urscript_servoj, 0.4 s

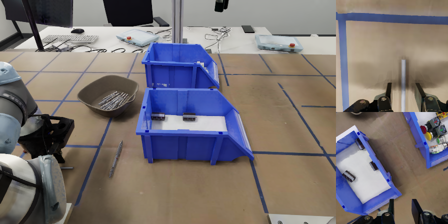R joints 103 -85 80 -86 -90 -47, 492 -126 382, 1 0 -100, 86 -50 1, 28. L joints -65 -67 -162 -40 90 112, 231 334 15, 1 0 -100, -100 -5 -1, 34. Camera -68 -18 508, 74 5 -67, 5 -100 -2
servoj([1.7973, -1.4807, 1.3879, -1.4946, -1.5695, -0.8125]) # right
rq_move(175) # right
servoj([-1.1295, -1.1724, -2.8289, -0.7046, 1.5761, 1.9573]) # left
rq_move(157) # left

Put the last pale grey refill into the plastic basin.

rq_move(174) # right
servoj([-1.1395, -1.1872, -2.8242, -0.6997, 1.5832, 1.9556]) # left
rq_move(255) # left
